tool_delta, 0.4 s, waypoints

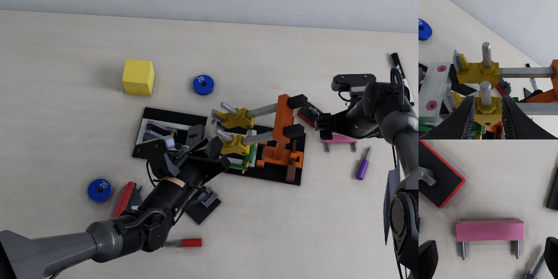R 295 898 417, -1 98 17, 100 1 2, 91. L 1 785 335, 49 36 80, 71 -69 -12, 25. Camera 951, 0 91 41, 100 0 0

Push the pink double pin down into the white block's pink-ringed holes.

R498500521500500500501 L500500500500500500501
